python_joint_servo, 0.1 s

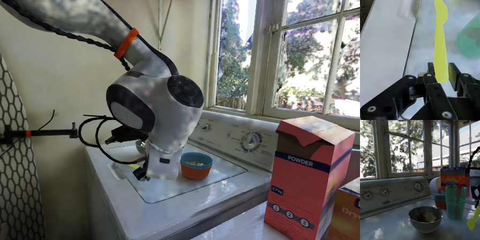R joints -1 1 -20 -134 48 117 22, 489 -26 47, 13 65 -75, 93 18 32, 21. Camera 268 -498 301, 55 82 -16, 83 -55 5
arm.servo_j([-0.009, 0.023, -0.348, -2.332, 0.829, 2.048, 0.378])
arm.gripper.move(0.021)

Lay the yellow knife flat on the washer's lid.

arm.servo_j([-0.020, 0.086, -0.352, -2.294, 0.893, 2.015, 0.318])
arm.gripper.move(0.000)
